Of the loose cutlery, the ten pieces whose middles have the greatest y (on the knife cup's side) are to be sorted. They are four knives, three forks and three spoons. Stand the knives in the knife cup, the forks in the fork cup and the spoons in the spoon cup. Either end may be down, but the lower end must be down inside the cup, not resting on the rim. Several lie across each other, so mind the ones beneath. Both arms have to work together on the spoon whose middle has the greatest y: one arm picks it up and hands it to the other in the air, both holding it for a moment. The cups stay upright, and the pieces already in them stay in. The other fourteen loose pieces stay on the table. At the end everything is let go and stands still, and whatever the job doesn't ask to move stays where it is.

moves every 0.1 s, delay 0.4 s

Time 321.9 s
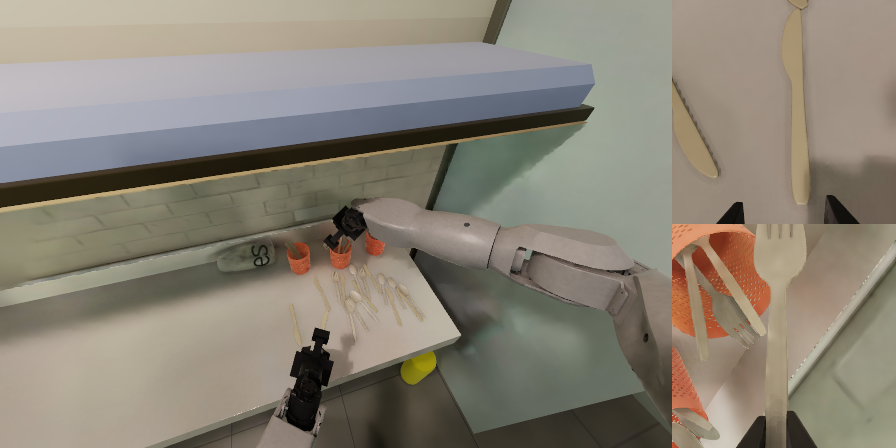C544 R508654401483582554426453549009e599586303 L486693310503570572597516480033e450646168 E500544

R502492508501493491500e492501502 L499499502
R503490511501493491500e491503501 L499498502
R499495505500495495500 L499499502
R500501502499495495500
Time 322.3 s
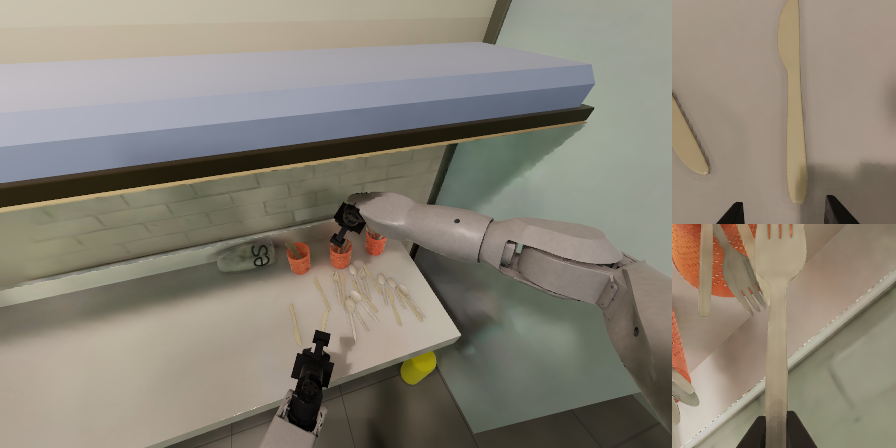C544 R511654405489584553414465538009e595584305 L486697310503570572597517480033e451646169 E500544

R501500504499494494500
R502496507500495493500
R499492506501497496500e495502500
R497490504e497504499
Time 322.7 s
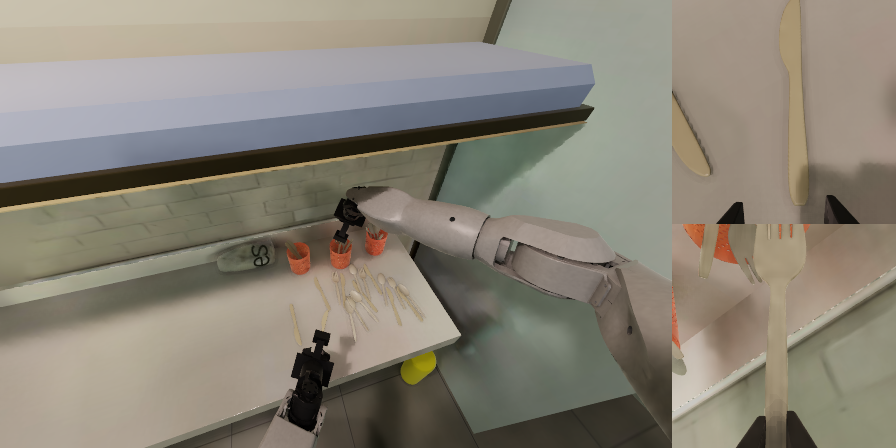C544 R512652408493584553408473530009e593584306 L486696310503569572596517480033e451646169 E500544

R497495500
R500502498
R500501498
R499498499
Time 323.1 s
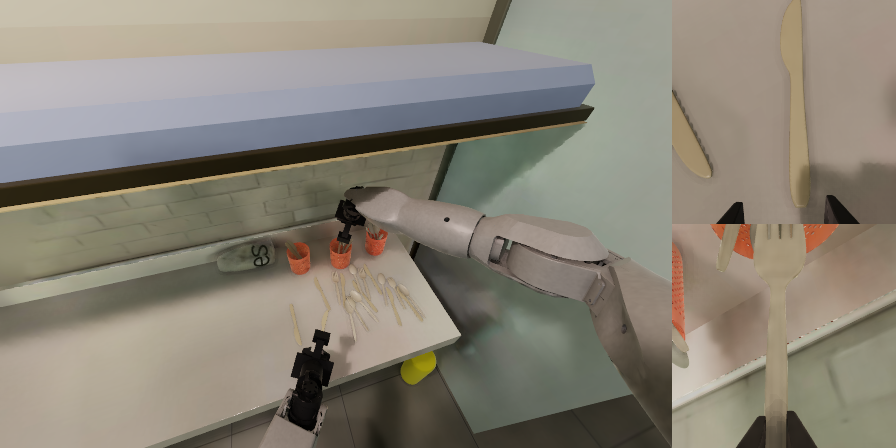C544 R513652410496585553405480525009e591584306 L486696311502569572596517480033e451647169 E500544

R499497500
R499497500
hold
hold
